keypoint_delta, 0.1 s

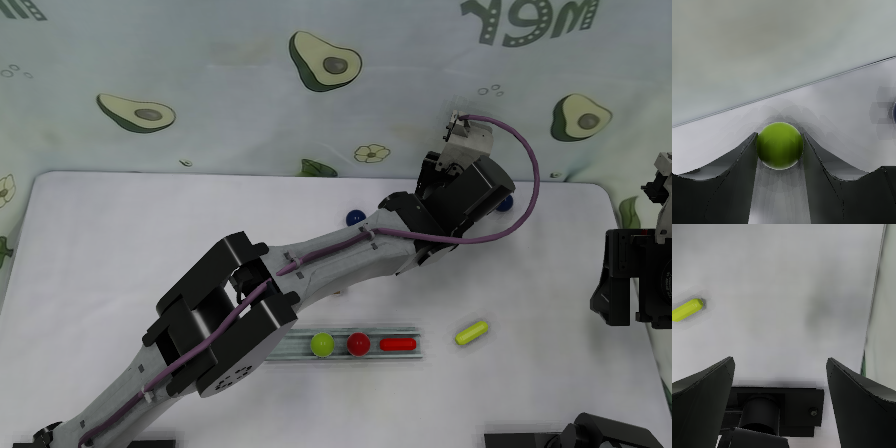R 348 560 144, -1 91 41, 100 0 2, 69. L 175 704 353, 25 59 77, 95 1 -32, 32. Camera 729, 1 92 39, 100 -1 0

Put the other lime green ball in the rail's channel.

R500500500496500500505500501 L500500500469500510531500490
